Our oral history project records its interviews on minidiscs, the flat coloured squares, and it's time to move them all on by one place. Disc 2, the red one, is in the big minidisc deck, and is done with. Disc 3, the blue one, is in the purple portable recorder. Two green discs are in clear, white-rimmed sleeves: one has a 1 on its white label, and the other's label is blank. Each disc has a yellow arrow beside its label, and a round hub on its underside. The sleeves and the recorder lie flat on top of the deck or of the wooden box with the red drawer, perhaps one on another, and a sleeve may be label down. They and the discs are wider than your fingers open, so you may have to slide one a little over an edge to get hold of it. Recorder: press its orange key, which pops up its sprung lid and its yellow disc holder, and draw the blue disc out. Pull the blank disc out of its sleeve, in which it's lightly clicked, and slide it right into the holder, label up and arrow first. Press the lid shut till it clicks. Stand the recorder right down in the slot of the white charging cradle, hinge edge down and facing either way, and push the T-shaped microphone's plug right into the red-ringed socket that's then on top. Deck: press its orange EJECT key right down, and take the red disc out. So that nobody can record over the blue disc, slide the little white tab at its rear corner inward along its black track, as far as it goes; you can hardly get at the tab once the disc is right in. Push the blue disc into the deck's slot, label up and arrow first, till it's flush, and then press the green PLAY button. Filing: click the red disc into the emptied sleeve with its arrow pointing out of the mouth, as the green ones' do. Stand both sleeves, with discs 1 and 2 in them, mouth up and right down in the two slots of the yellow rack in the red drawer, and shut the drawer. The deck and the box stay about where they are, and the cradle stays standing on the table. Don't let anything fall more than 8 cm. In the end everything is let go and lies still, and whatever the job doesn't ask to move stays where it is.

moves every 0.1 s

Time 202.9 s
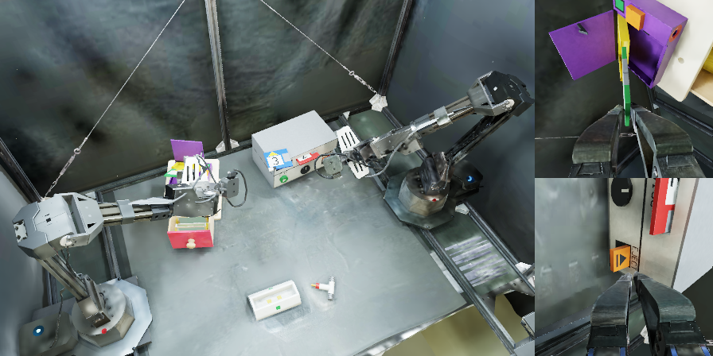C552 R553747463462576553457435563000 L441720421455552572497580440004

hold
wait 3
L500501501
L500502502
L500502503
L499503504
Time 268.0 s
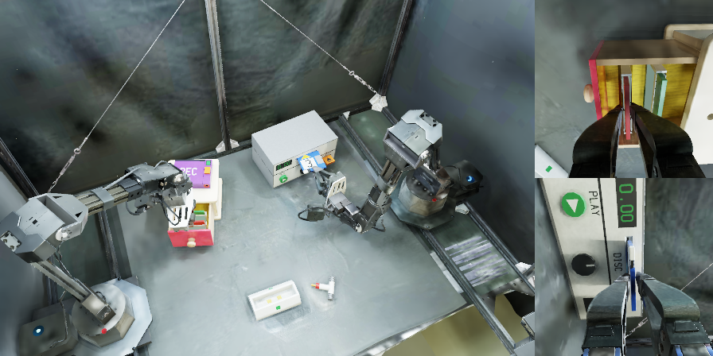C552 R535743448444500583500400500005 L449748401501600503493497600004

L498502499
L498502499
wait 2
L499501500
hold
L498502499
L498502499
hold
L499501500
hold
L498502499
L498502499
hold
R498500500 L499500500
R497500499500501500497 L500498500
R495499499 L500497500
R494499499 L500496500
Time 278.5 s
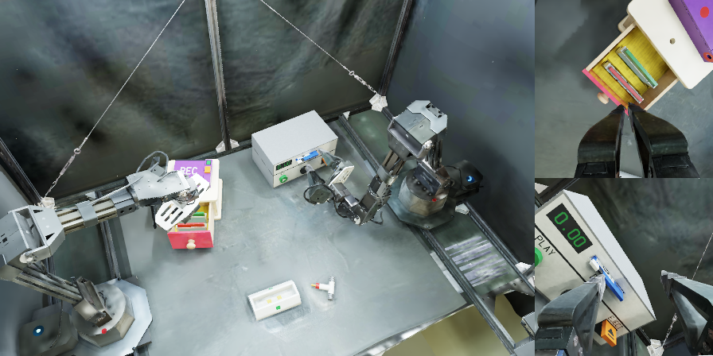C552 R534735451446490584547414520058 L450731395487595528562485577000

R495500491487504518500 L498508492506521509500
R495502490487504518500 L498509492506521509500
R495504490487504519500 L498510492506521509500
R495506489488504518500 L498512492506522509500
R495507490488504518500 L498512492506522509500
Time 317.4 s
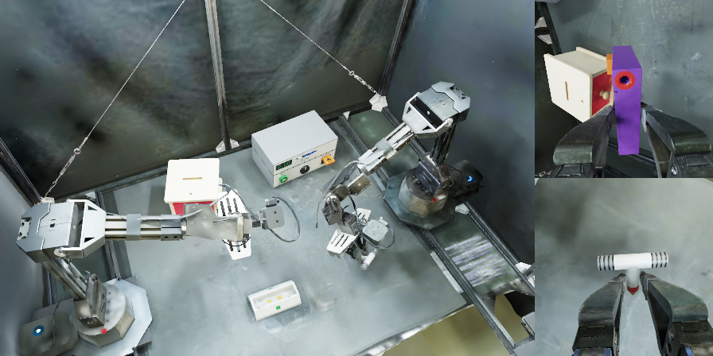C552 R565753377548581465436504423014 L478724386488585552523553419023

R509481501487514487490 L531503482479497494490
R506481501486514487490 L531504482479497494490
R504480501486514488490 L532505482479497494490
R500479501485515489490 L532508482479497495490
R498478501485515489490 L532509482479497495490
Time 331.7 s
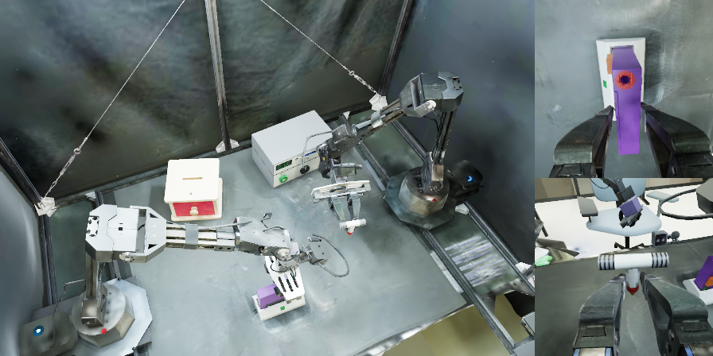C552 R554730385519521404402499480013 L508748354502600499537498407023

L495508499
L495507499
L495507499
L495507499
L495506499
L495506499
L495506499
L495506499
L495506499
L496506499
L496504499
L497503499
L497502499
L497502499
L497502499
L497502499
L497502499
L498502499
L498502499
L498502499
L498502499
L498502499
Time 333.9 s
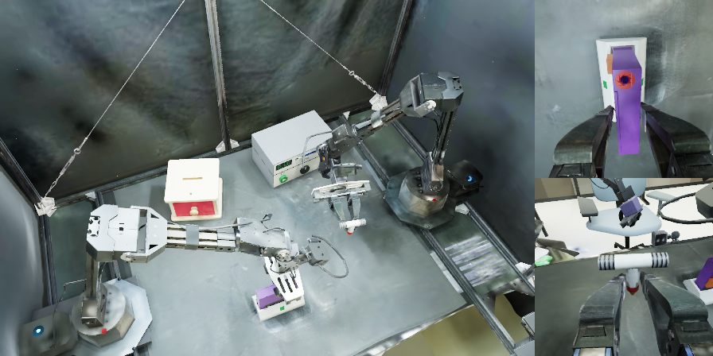C552 R554730385519521404402499480013 L508749354502600499537499407023

L498502499500499500520
L498502500500499500520
L499501499500499500516
L503497500
L504496500
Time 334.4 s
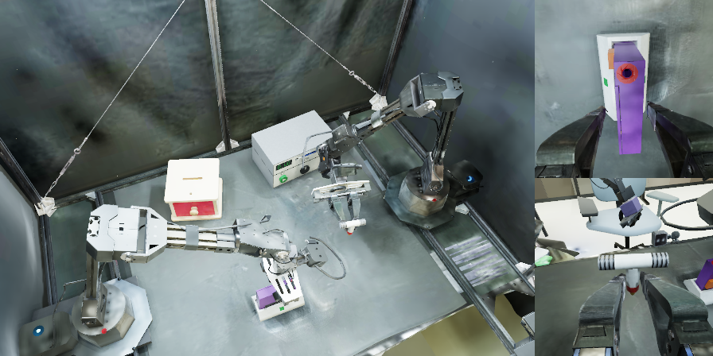C552 R554730385519521404402499480013 L506751354500600499537499407041

L504496500
L504497500
L504497500
L504497500
L503485500
L502473500
L501463500
L499459500501500496500
L487464499502500493500
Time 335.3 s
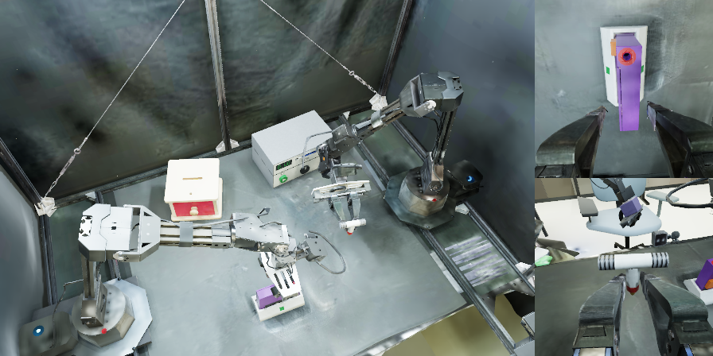C552 R554730385519521404402499480013 L505743353499600499538500407041

L474470499503500490500
L474481498503501492500
L471486498504501492500
L466488497504501491500
L468488496503501491500
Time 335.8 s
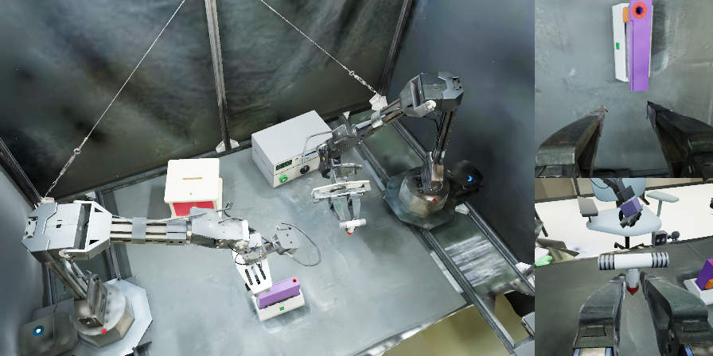C552 R554730385519521404402499480013 L492734353512599504538499407041

R490497489500503500490 L467489495503501492500
R482495479499505499490 L467491496504500492500
R479494474499506499490 L469491496504501493500
R485496482500504500490 L481495497503501495500
R487497485500504500490 L484497497502501496500
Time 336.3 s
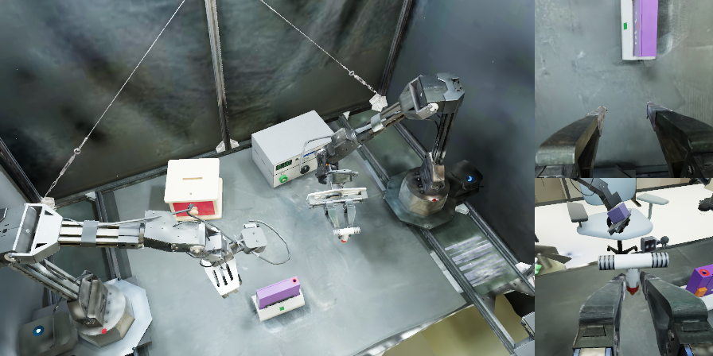C552 R549728378514521403401500486013 L480730352522597509538499408041

R486497487500505499490 L485498498502501497500
R487497486500504499490 L486497497502501497500
R489497487500503500490 L488498497501501497500
R491498489 L490499498
R491498491500502500490 L492500498501501499500
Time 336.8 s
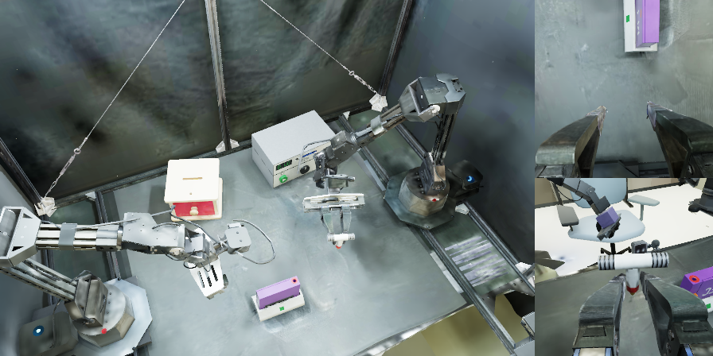C552 R545727373508520402400501491013 L474728351527596510538499408041

R492498492 L493500498501501499500
R492499492500503499490 L493500499501501499500
R492499491 L493500498501501499500
R494499493 L495501499
R495499496 L498502499
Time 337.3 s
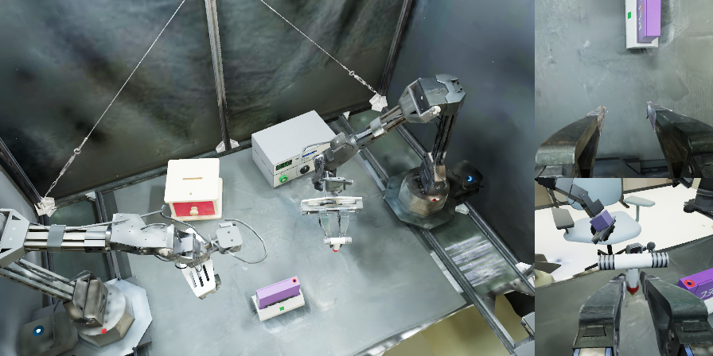C552 R543726371506520402400502494013 L471727351529595511538499408041

R497500497 L500503499
R497500498 L500503499
R497500498 L501503499
R497501498 L501503499
R497500498 L501503499
R497500498 L501503499
R498500498 L500503499
R498500498 L501503499
R498500498 L500502499
R498500498 L500502499
R498500498 L501502499
R499500498 L500502500
L500502500
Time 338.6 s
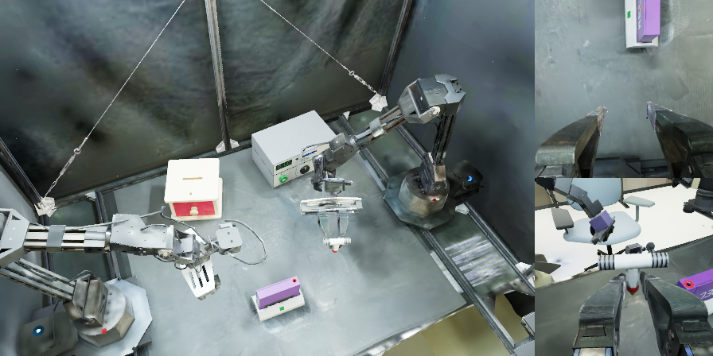C552 R542726370506520402400502494013 L470727351529595511537499407041

L500502500
R487502494 L500502500
R475505488499501500490 L500502500
R468506484 L500502500
R466506483
R466504483 L500502500
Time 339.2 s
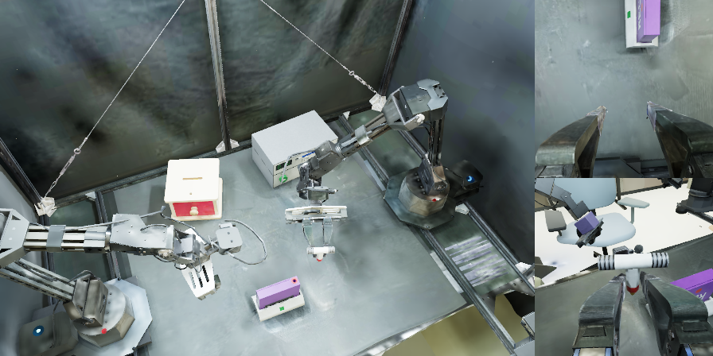C552 R531728365506519402400502495013 L470727351529595511537499407041

R469504485 L500502500
R476503489
R481503492
R484503493500501501490
R486503494
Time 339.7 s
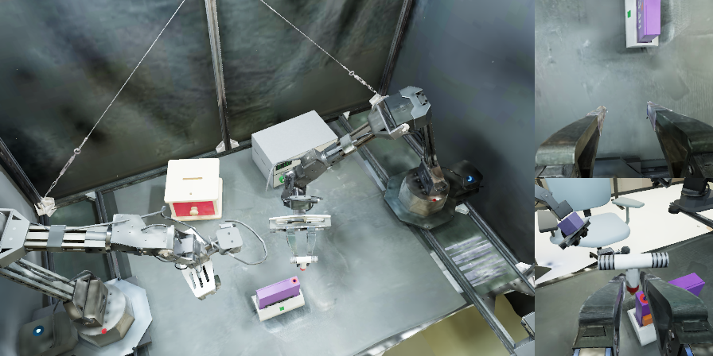C552 R522731360505520402400502495014 L470728351529595511537500407041

R488502494
R490502495
R492501496
R495502498
R497504499
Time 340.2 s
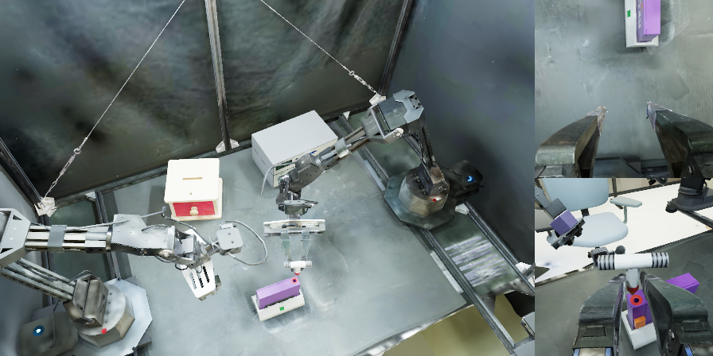C552 R519733359505520402400503496014 L470728351529595511537500407041

R499506500
R499503500
hold
hold
R499498500
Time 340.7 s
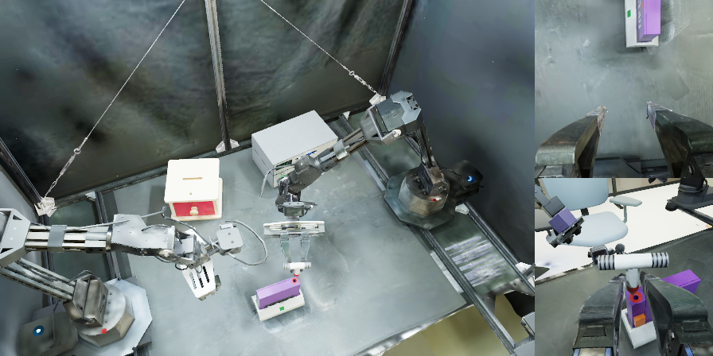C552 R519734359505520402400503496014 L470728351529595511537500407041

hold
hold
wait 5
R498499499499500500490
R496500498
R497501499
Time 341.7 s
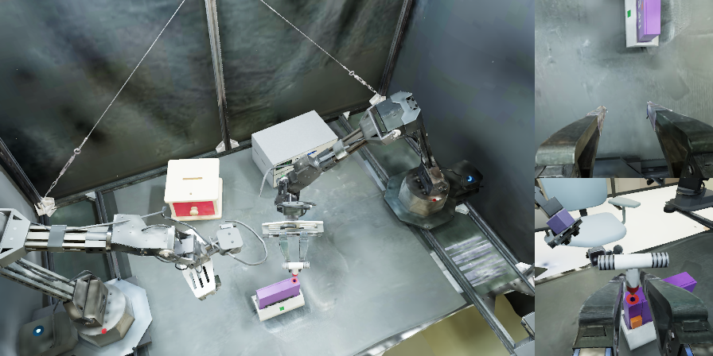C552 R518734358504519402400501496014 L470728351529595511537500407041

R499502499
hold
hold
R501502499
hold
hold
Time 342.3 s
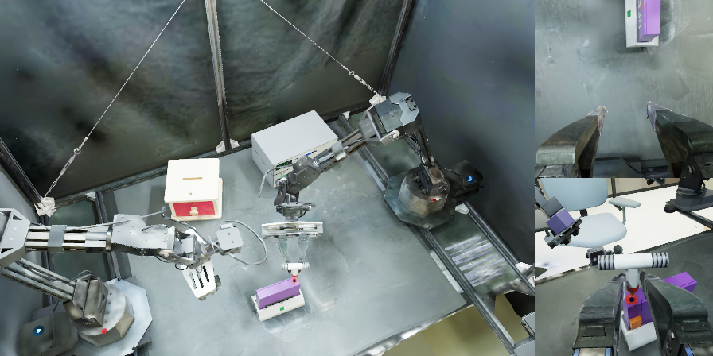C552 R518734358505519402400502496014 L470728351529595511537500407041

hold
hold
hold
R500501501
R501501501
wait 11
R500501500
R499503500
R499505500
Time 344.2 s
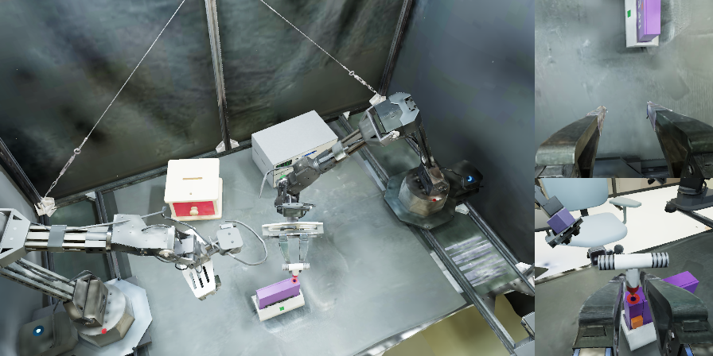C552 R518735358505519402400502495014 L470728351529595511537500407041

R499505500
R499505500
R499506500
R499506500
R500505500
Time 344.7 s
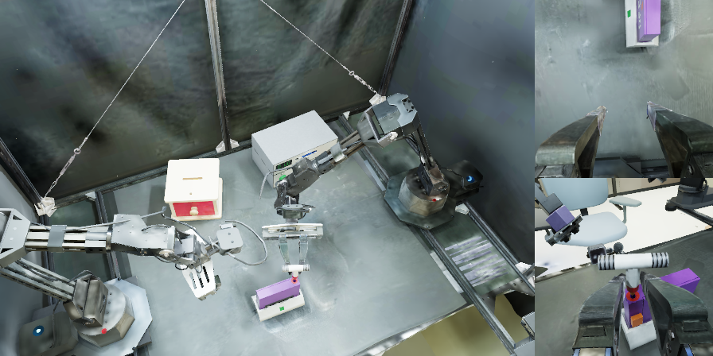C552 R518736358505519402400502495014 L470728351529595511537500407041

R500504500
R499503500
R499502500
R500503501
R499502500
R500502500
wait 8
R500502500
R500504501
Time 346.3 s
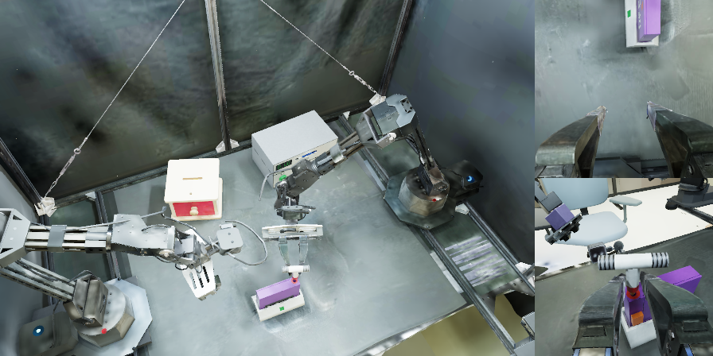C552 R518738358505519402400502495014 L470728351529595511537500407041

R500505501
R500505501
R499505501
R500506501
R501506501
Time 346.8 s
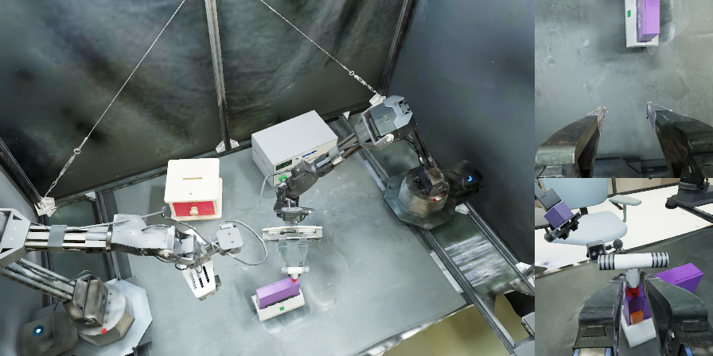C552 R518740358505518402400502495014 L470728351529595511537500407041

R500506501
R500504501
R500503501
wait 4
R500502501
R500503500
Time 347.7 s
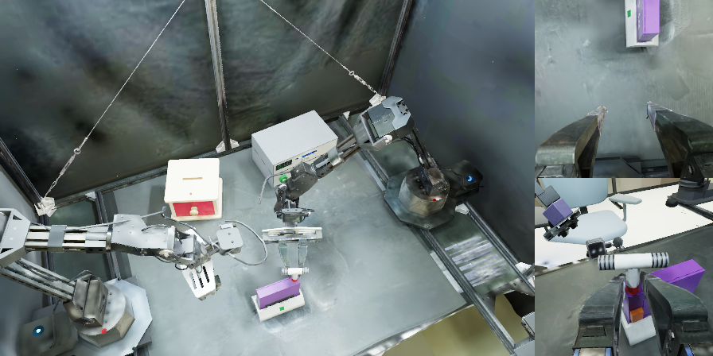C552 R518741358505519402400502495014 L470728351529595511537500407041

R500503500
R500503500
R500503500
R500503500
R500503500
R500503500
R500503500
R500503500
R500502500
R501502501
R500502500
R500503501
R501502501
R500503501
R500502501
R500502501
R500502501
R500500501
R500498501
R500498501500500500524
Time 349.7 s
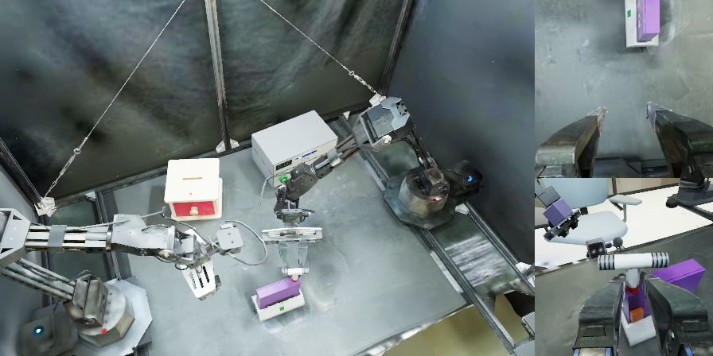C552 R518741358505518402400502495014 L470728351529595511537500407041

R500499501500500500524
R500497500500500500518
R500497500
R500497499
R500496499
R500497499
R500497499
R500496499
R500494507
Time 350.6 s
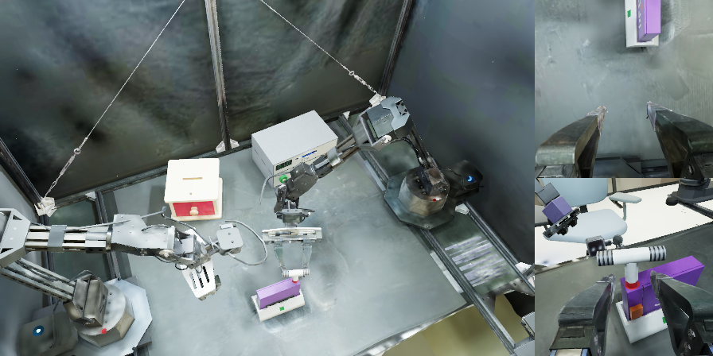C552 R518742359505519402400502495036 L470728351529595511537500407041

R499494513
R499494517
R499493512
R500493509
R501492508
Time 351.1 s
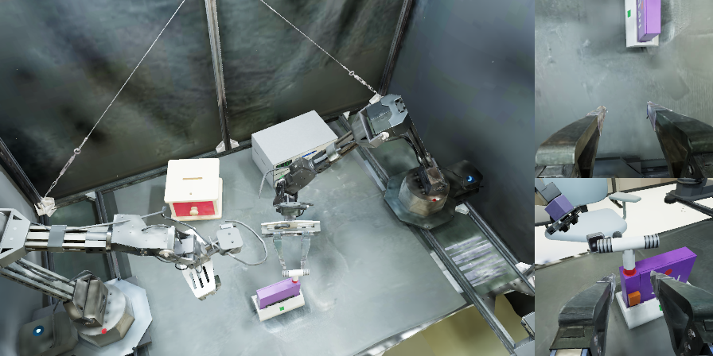C552 R518742364505519402400503496036 L470728351529595511537500407041

R501492509
R500491510
R500491509
R500491509
R500492506
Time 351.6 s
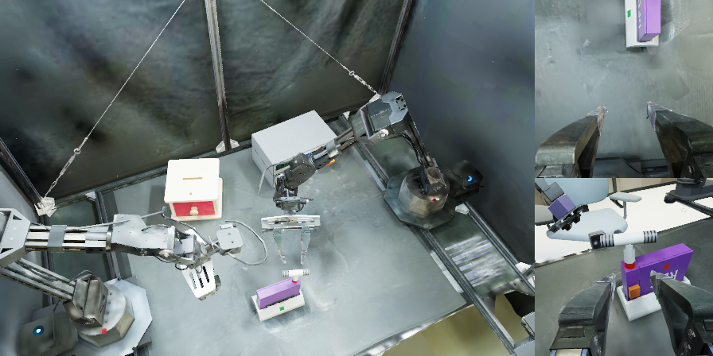C552 R518741368505519402400503495036 L470728351529595511537500407041

R500493504
R500493501
R500493500
R500493500
R500493500
R500492500
R500494500
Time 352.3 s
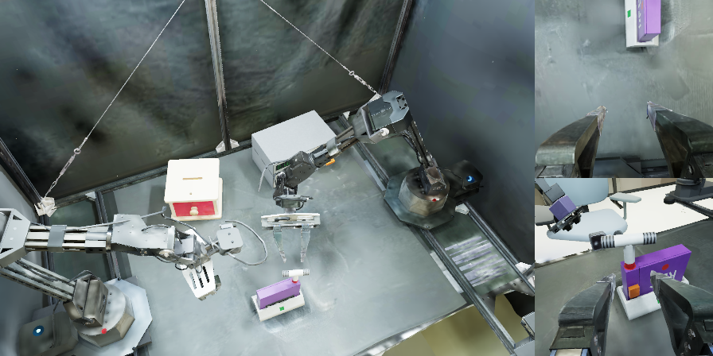C552 R518740368505519402400502495036 L470728351529595511537500407041

R500496500
R500497500
R500497500
R500498500
hold
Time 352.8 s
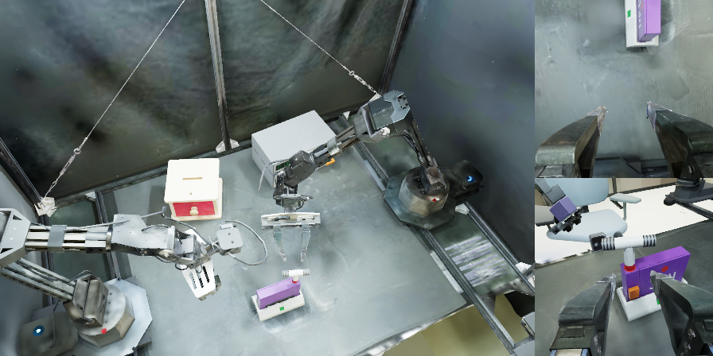C552 R518740368505518402400502495036 L470728351529595511537500407041

hold
hold
hold
hold
hold
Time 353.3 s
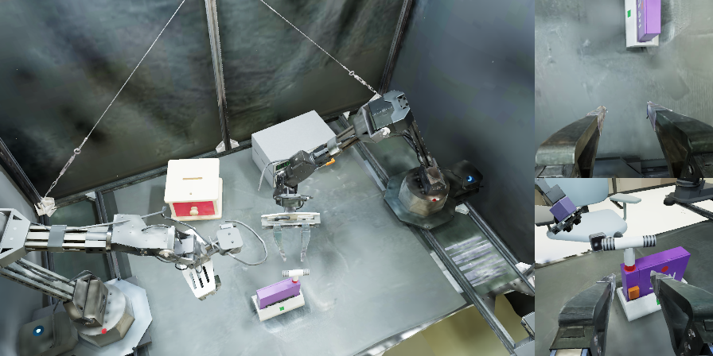C552 R518739368505518402400502495036 L470728351529595511537500407041

hold
hold
hold
hold
hold
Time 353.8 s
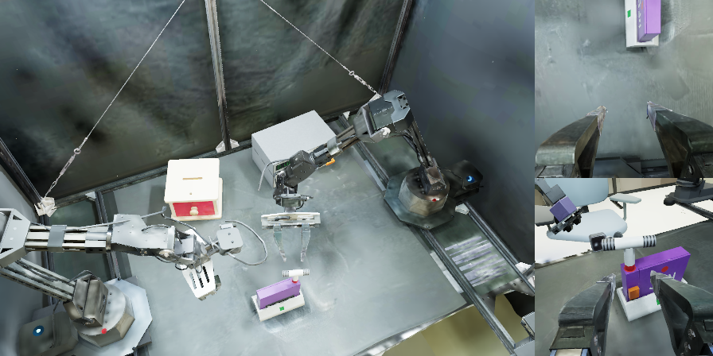C552 R518739368505519402400502495036 L470728351529595511537500407041

done
